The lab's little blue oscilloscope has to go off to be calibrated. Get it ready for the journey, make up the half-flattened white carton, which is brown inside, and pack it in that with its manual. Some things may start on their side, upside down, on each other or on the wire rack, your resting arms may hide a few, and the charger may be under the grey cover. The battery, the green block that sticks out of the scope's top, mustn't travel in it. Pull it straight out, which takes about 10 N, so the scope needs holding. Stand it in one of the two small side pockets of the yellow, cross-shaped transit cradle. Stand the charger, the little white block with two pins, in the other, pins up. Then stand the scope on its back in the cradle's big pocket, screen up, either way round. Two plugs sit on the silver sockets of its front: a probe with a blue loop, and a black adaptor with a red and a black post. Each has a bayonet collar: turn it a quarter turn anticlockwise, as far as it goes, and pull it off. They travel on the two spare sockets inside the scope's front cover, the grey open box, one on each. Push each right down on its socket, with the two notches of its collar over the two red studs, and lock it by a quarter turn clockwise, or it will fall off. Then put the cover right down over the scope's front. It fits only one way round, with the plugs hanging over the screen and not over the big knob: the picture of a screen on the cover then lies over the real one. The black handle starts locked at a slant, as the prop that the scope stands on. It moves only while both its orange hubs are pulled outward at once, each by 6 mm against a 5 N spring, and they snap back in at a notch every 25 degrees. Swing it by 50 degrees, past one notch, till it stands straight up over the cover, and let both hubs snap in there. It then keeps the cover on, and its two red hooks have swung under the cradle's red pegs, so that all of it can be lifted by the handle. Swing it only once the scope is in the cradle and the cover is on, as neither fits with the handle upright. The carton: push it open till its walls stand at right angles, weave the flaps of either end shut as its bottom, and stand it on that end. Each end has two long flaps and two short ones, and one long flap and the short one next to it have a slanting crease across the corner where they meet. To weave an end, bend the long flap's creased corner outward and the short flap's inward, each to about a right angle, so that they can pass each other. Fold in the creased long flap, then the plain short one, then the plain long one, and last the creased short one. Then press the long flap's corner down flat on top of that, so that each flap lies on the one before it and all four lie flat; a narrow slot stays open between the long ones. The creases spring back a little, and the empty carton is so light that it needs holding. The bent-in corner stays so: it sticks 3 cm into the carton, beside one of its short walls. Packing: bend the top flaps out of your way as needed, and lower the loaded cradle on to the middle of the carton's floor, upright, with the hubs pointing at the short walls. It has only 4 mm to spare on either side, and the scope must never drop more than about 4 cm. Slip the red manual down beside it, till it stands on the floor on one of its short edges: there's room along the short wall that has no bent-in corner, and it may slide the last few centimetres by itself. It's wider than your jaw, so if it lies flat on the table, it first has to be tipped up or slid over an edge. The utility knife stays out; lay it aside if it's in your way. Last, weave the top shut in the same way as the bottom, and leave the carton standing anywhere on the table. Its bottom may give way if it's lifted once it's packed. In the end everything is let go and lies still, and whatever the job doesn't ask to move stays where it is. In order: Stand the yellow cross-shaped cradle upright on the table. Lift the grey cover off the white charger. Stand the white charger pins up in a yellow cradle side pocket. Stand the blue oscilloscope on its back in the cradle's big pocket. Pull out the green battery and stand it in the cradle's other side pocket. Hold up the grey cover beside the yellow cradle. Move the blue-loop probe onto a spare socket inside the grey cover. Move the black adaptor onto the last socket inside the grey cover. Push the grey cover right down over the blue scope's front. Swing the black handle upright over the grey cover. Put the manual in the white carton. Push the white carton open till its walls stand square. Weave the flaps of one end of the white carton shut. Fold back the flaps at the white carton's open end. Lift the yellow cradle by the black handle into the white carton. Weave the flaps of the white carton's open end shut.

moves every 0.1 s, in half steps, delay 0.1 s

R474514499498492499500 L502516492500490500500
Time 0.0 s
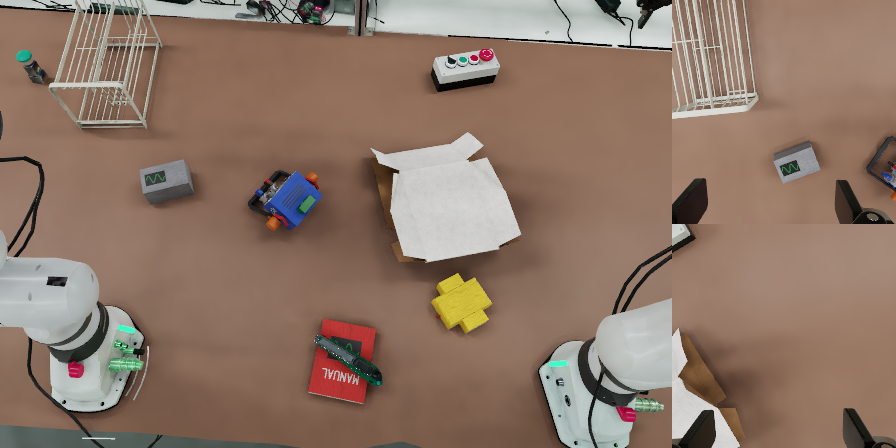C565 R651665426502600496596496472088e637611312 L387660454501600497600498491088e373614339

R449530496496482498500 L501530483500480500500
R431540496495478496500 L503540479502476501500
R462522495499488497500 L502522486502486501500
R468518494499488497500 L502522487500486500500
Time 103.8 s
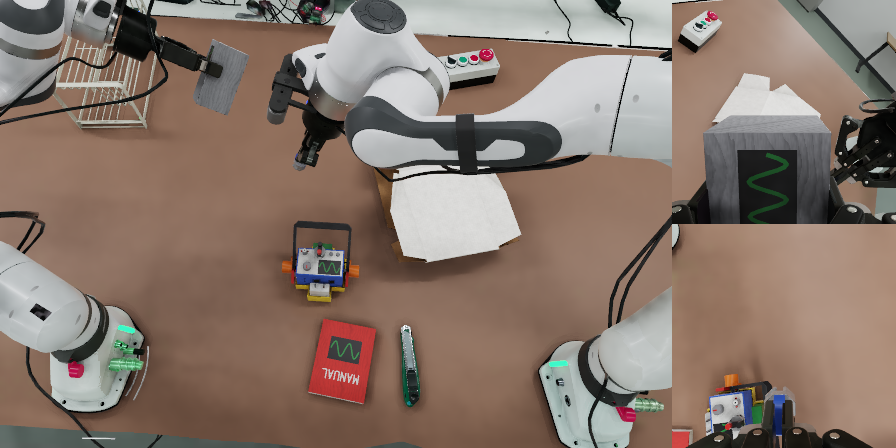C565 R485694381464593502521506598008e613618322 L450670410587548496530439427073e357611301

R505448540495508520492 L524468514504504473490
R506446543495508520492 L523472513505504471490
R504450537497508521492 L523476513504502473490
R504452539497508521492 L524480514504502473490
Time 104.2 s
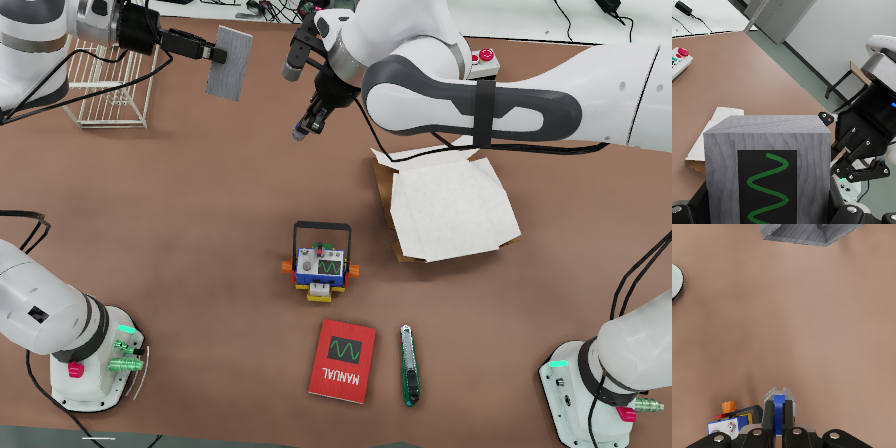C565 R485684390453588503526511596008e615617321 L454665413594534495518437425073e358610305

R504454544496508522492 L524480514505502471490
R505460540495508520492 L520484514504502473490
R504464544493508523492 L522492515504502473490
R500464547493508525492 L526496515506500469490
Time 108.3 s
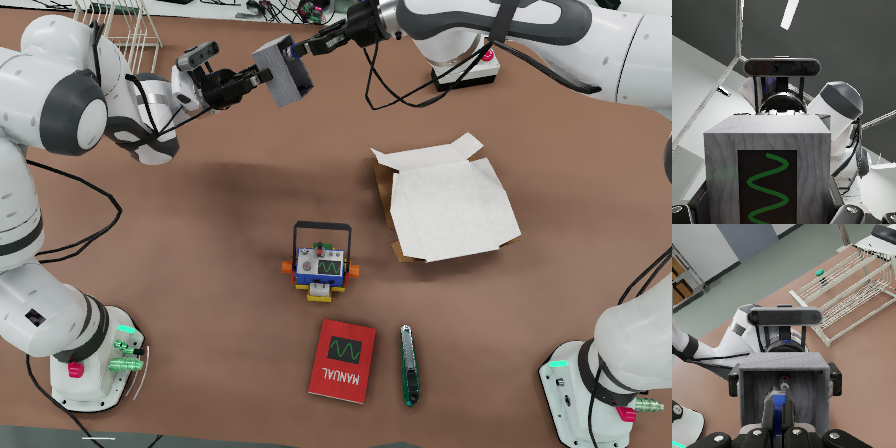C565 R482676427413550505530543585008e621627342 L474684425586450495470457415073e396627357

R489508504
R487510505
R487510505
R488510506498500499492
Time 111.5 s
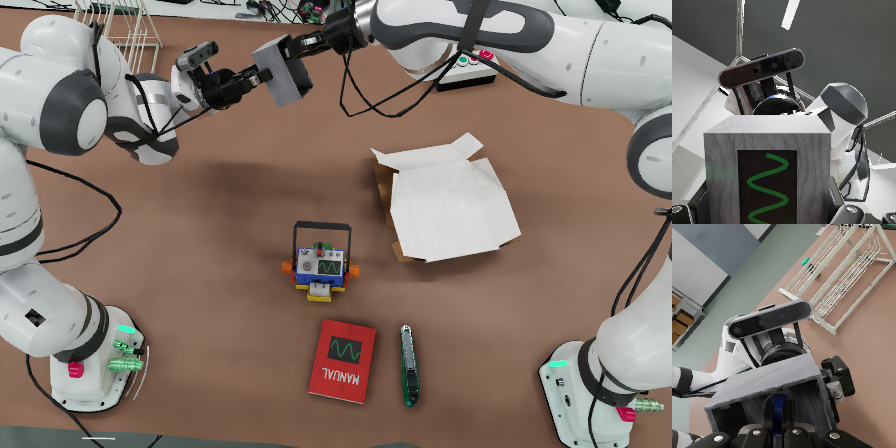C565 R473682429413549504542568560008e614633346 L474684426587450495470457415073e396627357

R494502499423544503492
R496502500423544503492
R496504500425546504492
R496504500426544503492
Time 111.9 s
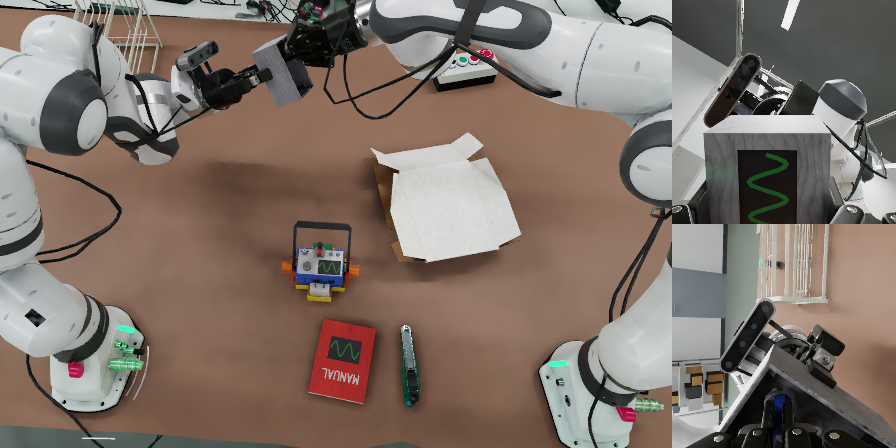C565 R473682429413549504549587497008e611632343 L474684426587450495470457415073e396627357

R496504500424544502492
R496504500423544503492
R496504500457526502492
R496504500491506500492
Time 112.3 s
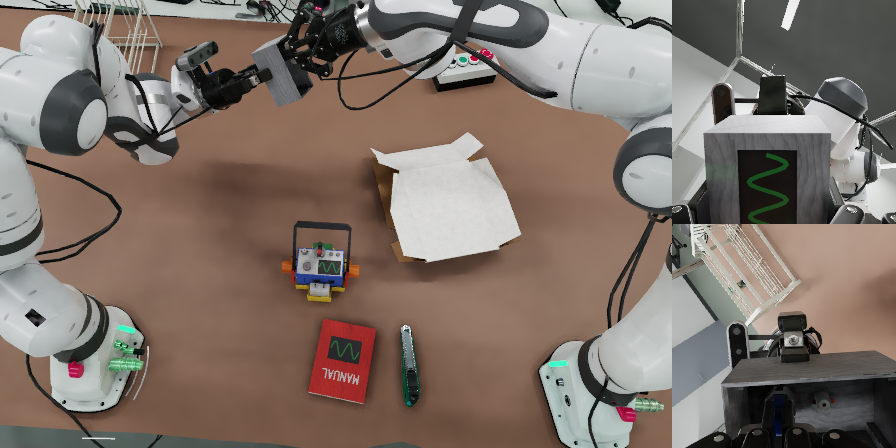C565 R473682429413549504537571440008e609631341 L474684426587450495470456415073e396627357

R497502501
R500502500
R502500501
hold
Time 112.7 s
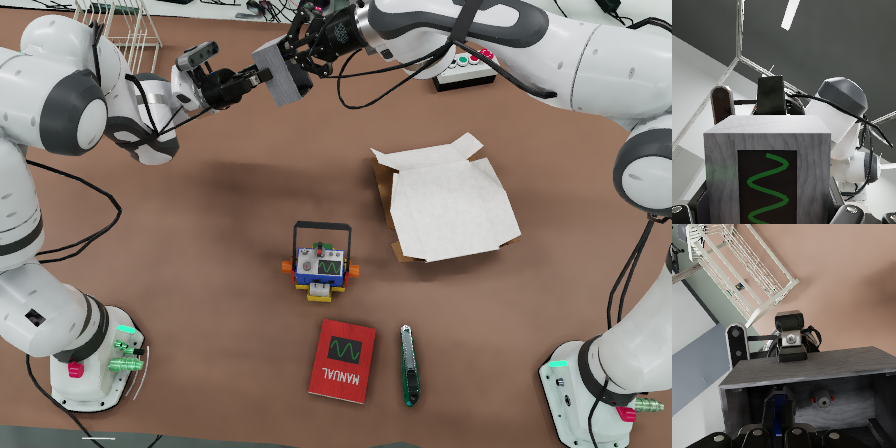C565 R473682428413549504537570439008e609630341 L474684426586450495470457415073e396627357

hold
hold
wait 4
R499500502500502500516
R499500502500502500516
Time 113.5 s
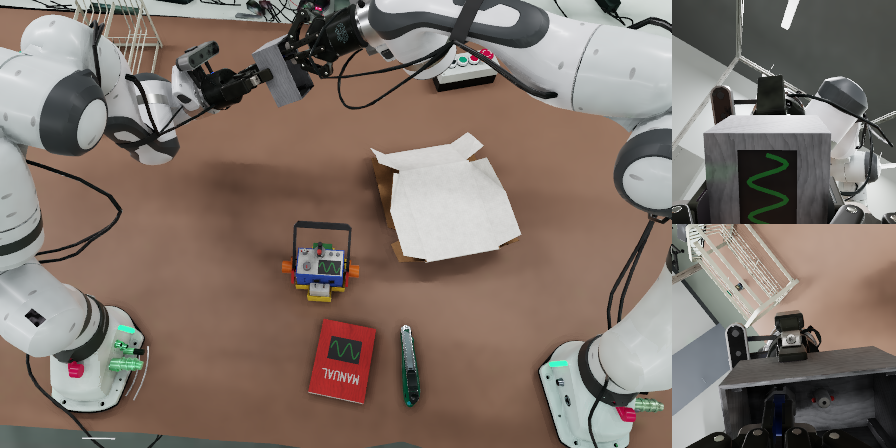C565 R473682428413550505537570438008e609630341 L474684425587450495470457415073e396627357

R500500500500500500515
R500502496498498499506 L496498505
L496500503
L498500504
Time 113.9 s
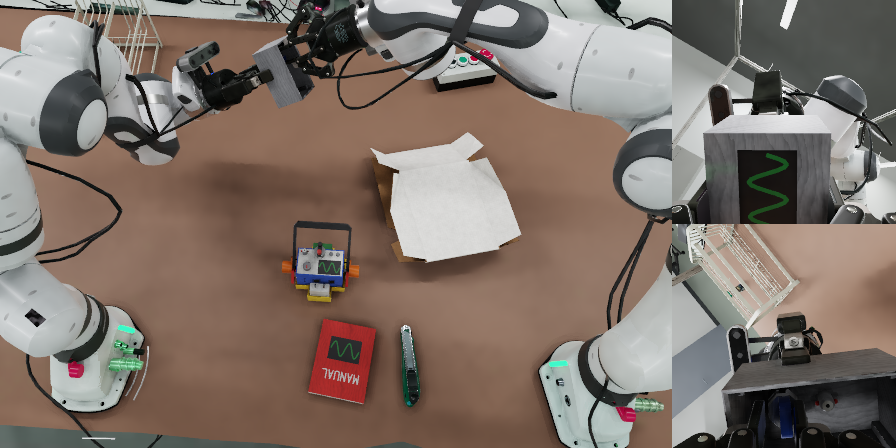C565 R473682429413549505536570438024e609630341 L474684425587450495470457415073e396627357

hold
hold
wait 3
R527486495501500498500
R553470492
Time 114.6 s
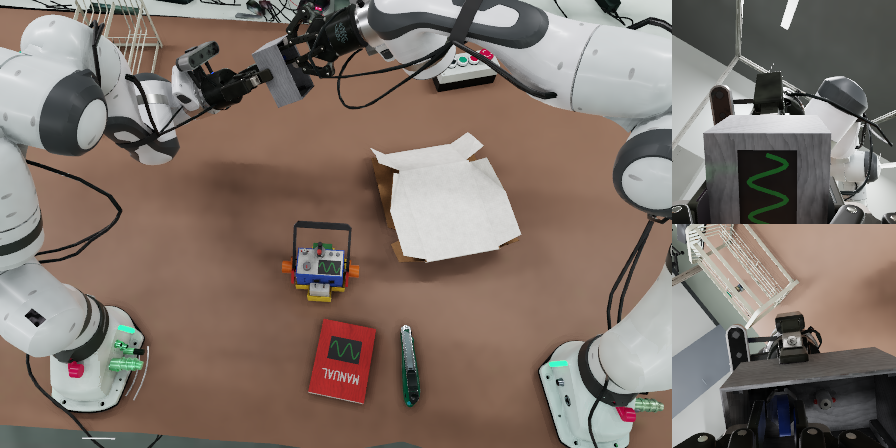C565 R474681429413550505537570438024e611629339 L474684425587450495470457415073e396627357

R568462488501498498500
R551478467505494489500
R534498447509492480500
R517508431511492472500
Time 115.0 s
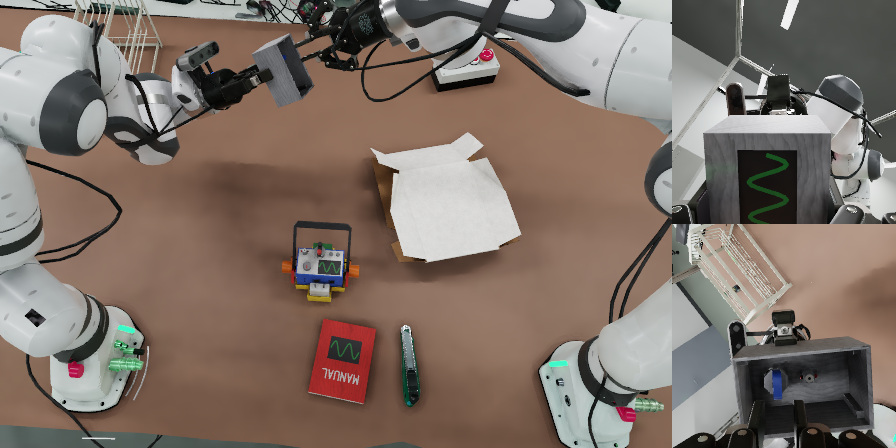C565 R484676425416554504542569441024e615623333 L474684425587450495470457415073e396627357

R512510428511492472500
R506514454508494479500
R507522457507494481500
R511528450507492475500
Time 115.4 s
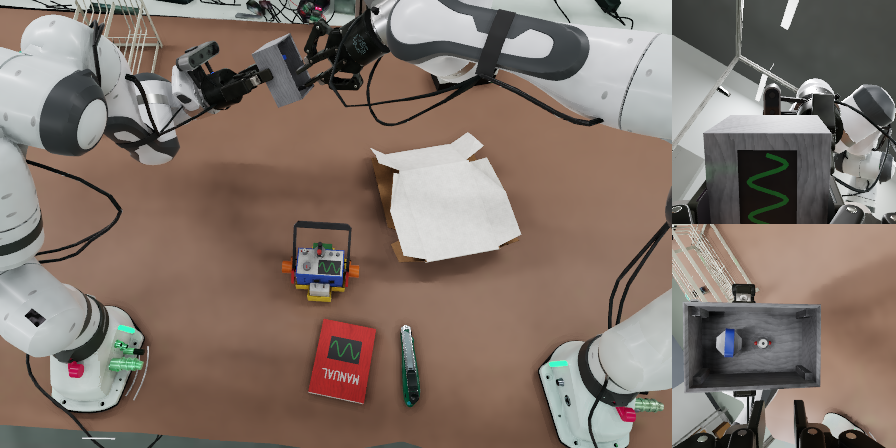C565 R486678412426568503557564449024e615618323 L474684425587450495470457415073e396627357

R507524448506492478500
R503522451507492481500
R511536454508490477500
R510538451507492477500
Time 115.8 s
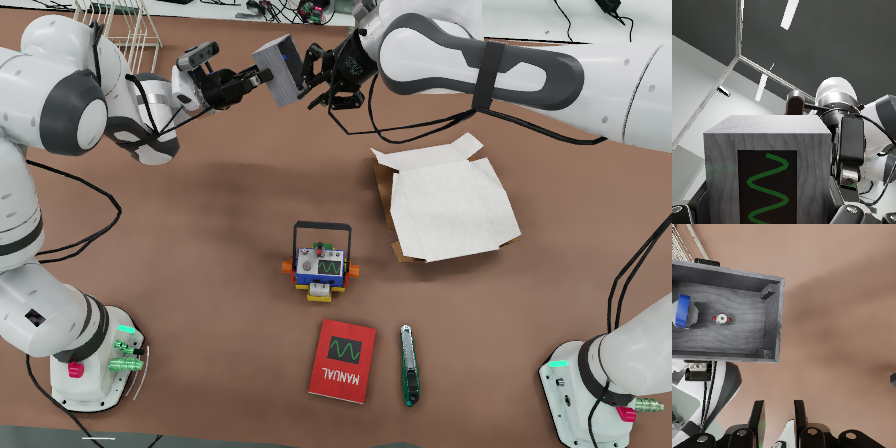C565 R487684401438578502570557457024e614616319 L474684425587450495470457415073e396627357

R503532446506492478500
R511540450506490478500
R511542454506492478500
R505542452505492480500
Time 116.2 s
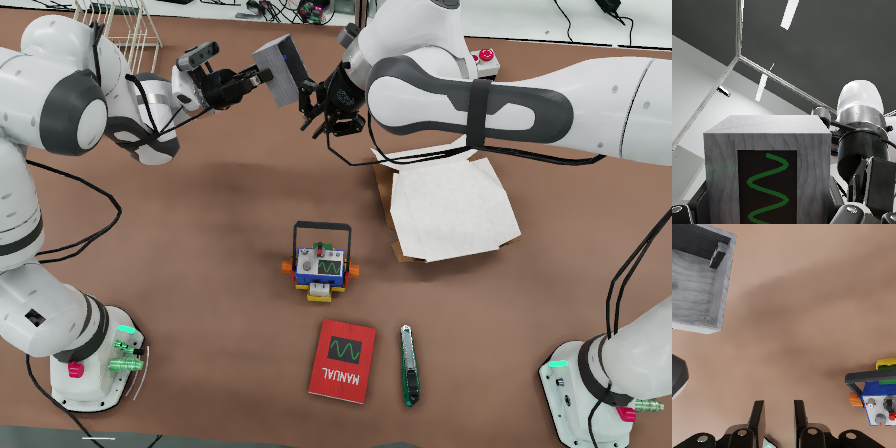C565 R488692390451587502581546465024e613615316 L474684425587450495470457415073e396627357

R508544451504490478500
R508546451504488478500
R503548453505490480500
R503550455502490481500
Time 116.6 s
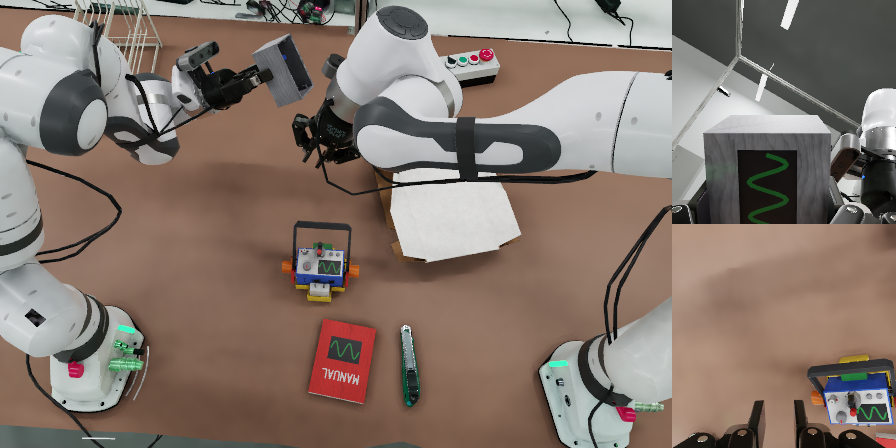C565 R489702378467594501591532474024e611616315 L474684425587450495470457415073e396627357

R505554456502490481500
R503554457502490481500
R503554457502490481500
R503556457501490483500
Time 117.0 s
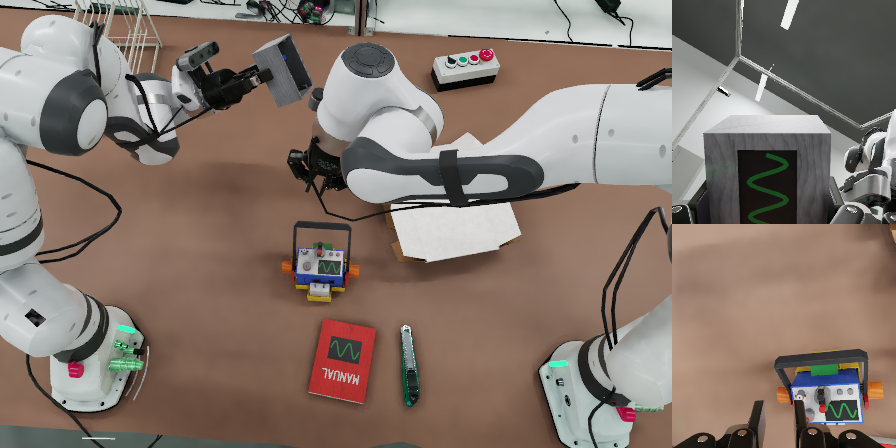C565 R490712370479598501596521481024e608617316 L474684425587450495470457415073e396627357

R501534478501494489500
R501534478500494491500
R504542473500492487500
R502552463501492485500
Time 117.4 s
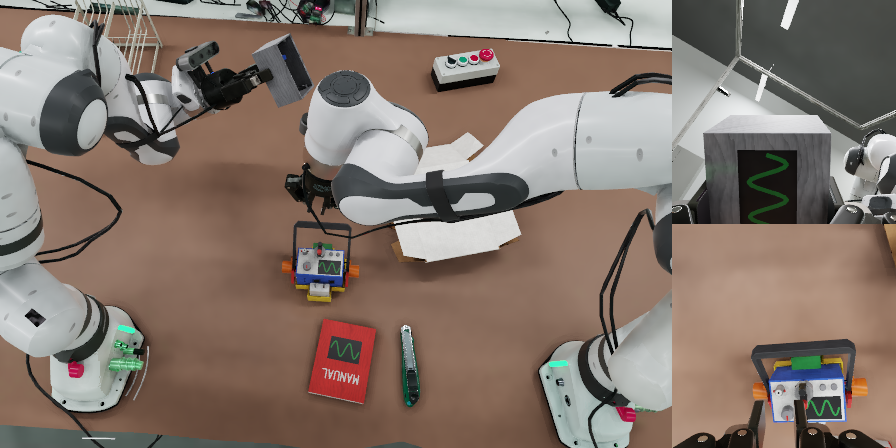C565 R492723362490599500599510487024e604619318 L474684425587450495470457415073e396627357

R499540475501494489500
R502526487501496494500
R502524490500498496500
R499526488500498496500
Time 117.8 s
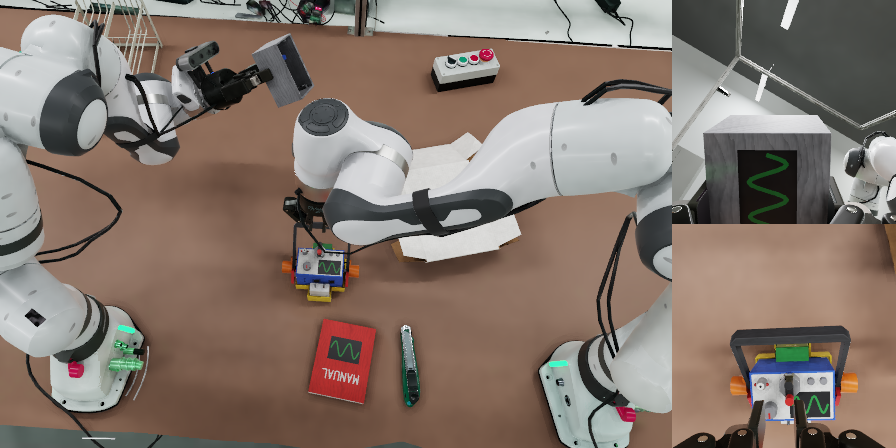C565 R492730358496600500599504490024e601621319 L474684425587450495470457415073e396627357

R498522490
R498516495501498498500
R500514496501498498500
R501516494499498497500
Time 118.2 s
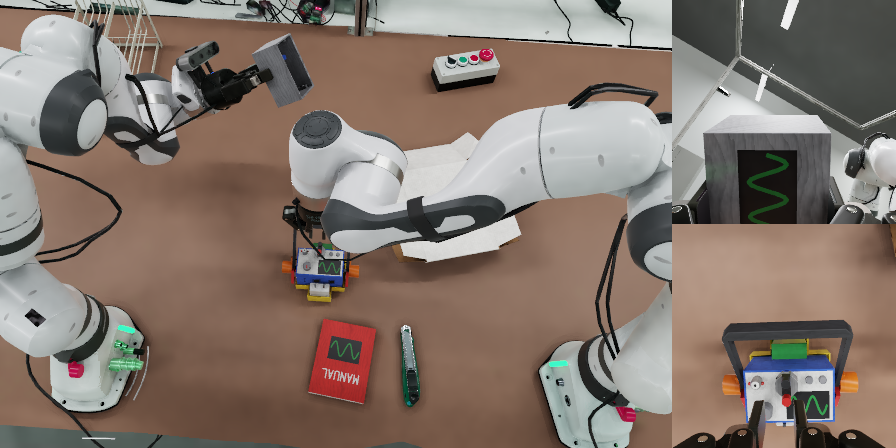C565 R492733356498600500600502492024e599622320 L474684425587450495470457415073e396627357

R499514493499498497500
R501514494
R499508497
hold
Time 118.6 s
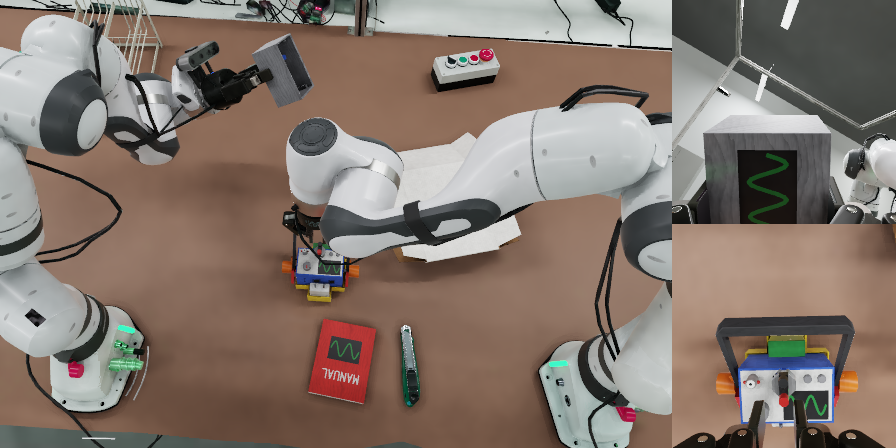C565 R492736355499600500600501492024e598623321 L474684425587450495470457415073e396627357

hold
hold
hold
R500522500
R500538500
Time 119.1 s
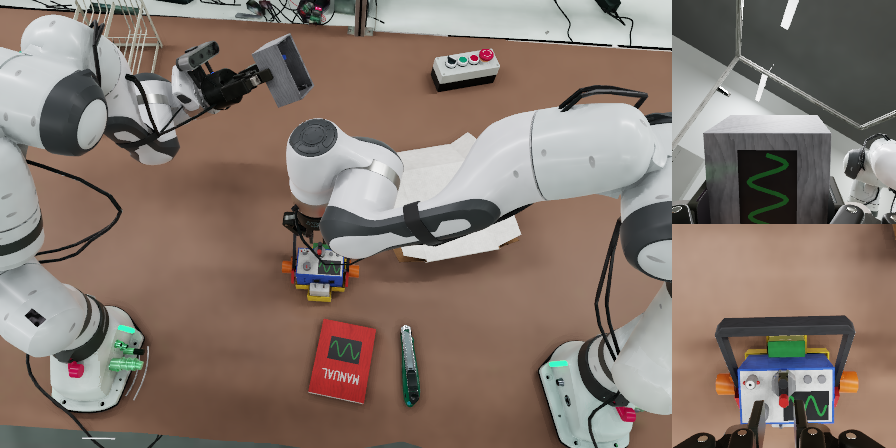C565 R492736355499600500600501492024e598624321 L474684425587450495470457415073e396627357

R500544500501498498500
R500530500
R500518500
R500516500
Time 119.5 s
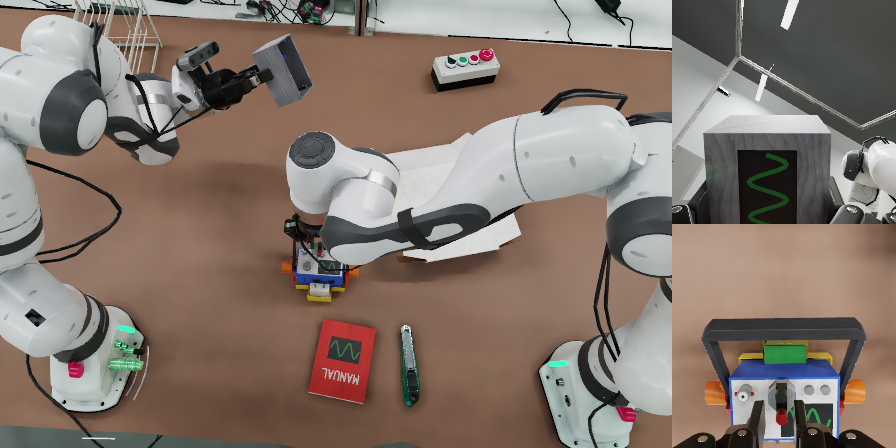C565 R492744355500600500600500493024e595626323 L474684425587450495470457415073e396627357

R502518501
R500516500
R500508500
R500508500
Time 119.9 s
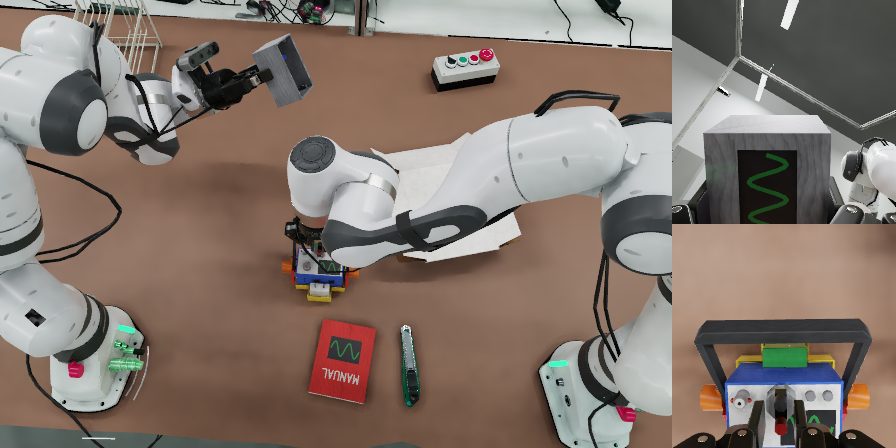C565 R492747355500600500600500493024e595627324 L474684425587450495470457415073e396627357

R500512500
R500514500
R500508500500500500476
R502500501500500500476
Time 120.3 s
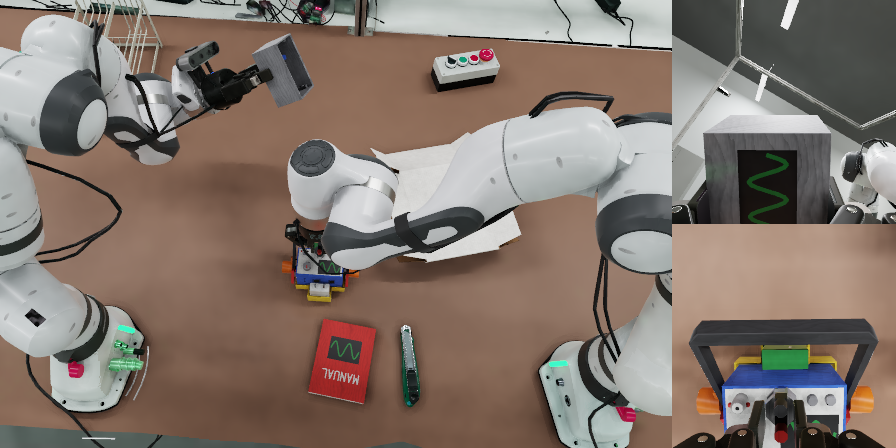C565 R492749355500600500600500493020e594627324 L474684425587450495470457415073e396627357

R502496501500500500480
R502498501500500500490
R500498500500500500491
R500498500500500500491
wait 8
R500500500500464500491
R500500500500426500491
